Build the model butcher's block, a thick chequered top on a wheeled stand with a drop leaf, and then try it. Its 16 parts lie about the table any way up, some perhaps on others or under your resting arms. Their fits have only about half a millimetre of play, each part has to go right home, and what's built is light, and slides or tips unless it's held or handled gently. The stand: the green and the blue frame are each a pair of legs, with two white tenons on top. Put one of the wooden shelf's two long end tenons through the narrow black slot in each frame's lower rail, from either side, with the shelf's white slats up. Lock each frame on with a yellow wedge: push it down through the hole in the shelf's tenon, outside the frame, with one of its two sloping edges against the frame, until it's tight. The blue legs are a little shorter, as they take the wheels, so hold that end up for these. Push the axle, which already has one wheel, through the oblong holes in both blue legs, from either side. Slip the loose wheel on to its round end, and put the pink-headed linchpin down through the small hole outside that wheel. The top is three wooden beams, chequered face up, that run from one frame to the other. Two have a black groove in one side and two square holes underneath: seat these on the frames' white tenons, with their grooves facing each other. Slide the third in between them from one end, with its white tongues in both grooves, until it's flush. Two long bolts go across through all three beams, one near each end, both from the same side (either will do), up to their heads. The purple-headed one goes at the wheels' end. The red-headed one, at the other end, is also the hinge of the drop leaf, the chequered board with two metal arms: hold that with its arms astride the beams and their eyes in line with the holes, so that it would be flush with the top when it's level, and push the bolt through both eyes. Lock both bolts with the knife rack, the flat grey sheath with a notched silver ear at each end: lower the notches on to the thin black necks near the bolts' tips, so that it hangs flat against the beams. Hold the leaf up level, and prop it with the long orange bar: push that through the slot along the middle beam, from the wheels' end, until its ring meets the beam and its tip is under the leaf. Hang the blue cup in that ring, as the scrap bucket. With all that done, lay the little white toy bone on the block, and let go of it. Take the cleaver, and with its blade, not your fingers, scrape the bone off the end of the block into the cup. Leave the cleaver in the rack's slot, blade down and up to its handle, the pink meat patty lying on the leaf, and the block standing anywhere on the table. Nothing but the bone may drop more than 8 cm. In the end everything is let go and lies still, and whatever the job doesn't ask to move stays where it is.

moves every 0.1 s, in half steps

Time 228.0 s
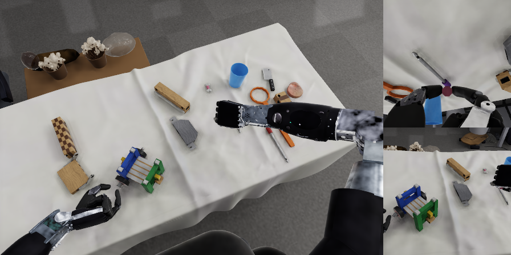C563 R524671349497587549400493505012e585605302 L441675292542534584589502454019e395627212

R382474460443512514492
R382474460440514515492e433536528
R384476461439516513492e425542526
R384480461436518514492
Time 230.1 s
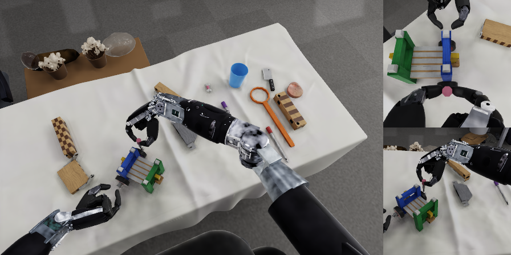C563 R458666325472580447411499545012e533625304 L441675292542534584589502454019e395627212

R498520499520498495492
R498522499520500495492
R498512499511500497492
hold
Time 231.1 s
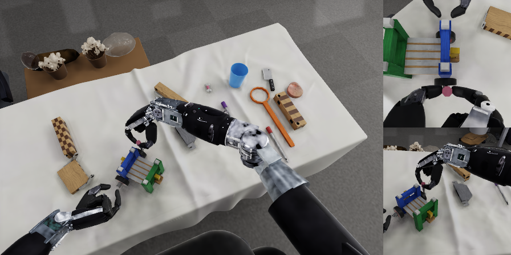C563 R457669325474586456410496544012e533625304 L441675292542534584589502454019e395627212

R502512499
R504516499
R504516499
R500506500
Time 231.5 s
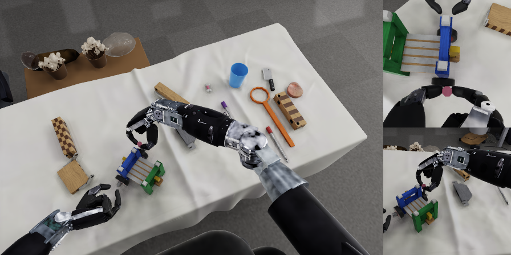C563 R458671325475586455410497544012e532626304 L441675292542534584589502454019e395627212

hold
hold
hold
R500506500
R500510500
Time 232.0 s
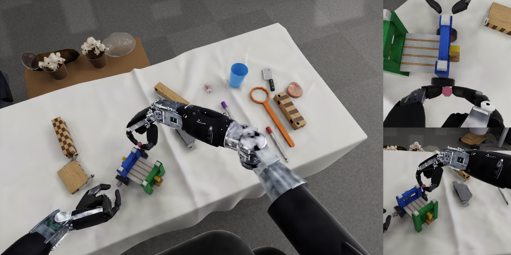C563 R458672325475586455410497544012e532627303 L441675292542534584589502454019e395627212

R500508500
R500508500
R500510500
R500506500
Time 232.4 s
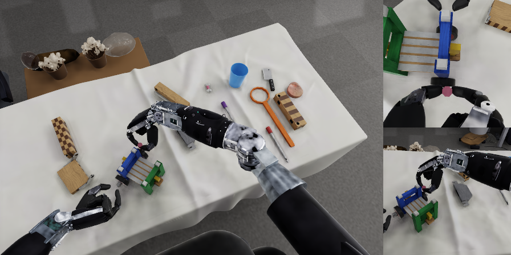C563 R458673325475586455410497544012e532627303 L441675292542534584589502454019e395627212

R500502500
hold
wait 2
R500500500500500500516
R500500500500500500516
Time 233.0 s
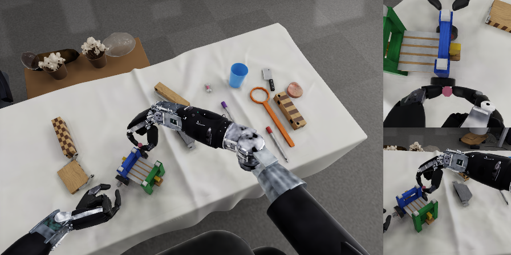C563 R458674325475586455410497544014e531627303 L441675292542534584589502454019e395627212

R500500500500500500511
hold
hold
hold
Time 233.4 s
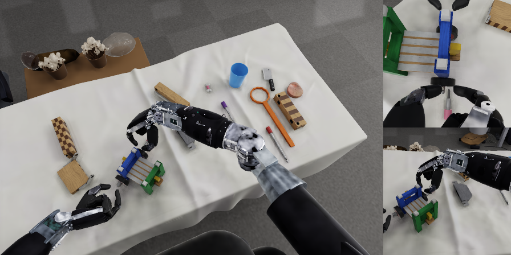C563 R458674325475586455410497544017e531627303 L441675292542534584589502454019e395627212

R501492502
R503484503
R506460510
R507442514
R504460509
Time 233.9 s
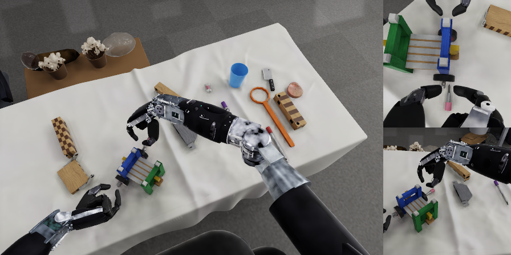C563 R459667327475586456410497544017e534624304 L441675292542534584589502454020e395627212

R499486502
hold
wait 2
R510516525520506489506
R519536553540510475506
